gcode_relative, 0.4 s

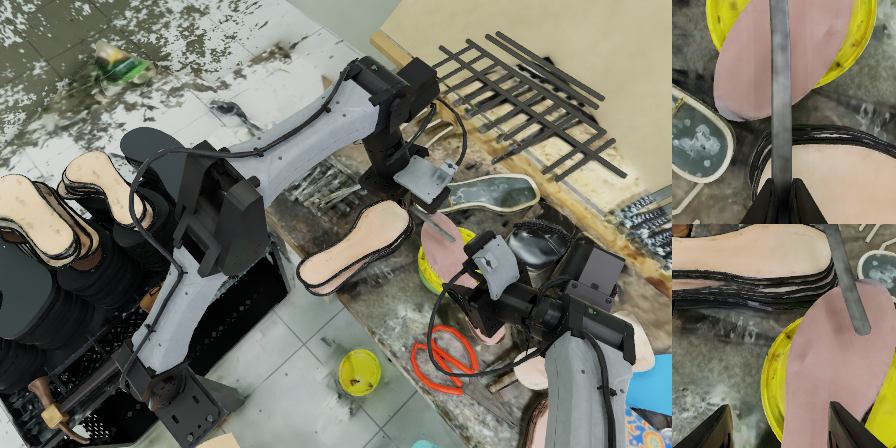R 431 4 123, 4 75 -66, 100 -8 -2, 46. L 476 152 127, 8 -42 -90, -100 -5 -6, 9. Camera 152 -4 766, 30 30 -91, 70 -72 -1

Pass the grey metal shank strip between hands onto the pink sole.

T1 G91 G1 X-0.3 Y0.0 Z0.4 A0.0 B0.0 C0.0 S45.4
T2 G91 G1 X-4.2 Y-39.0 Z0.0 A0.0 B0.2 C-1.3 S0.0
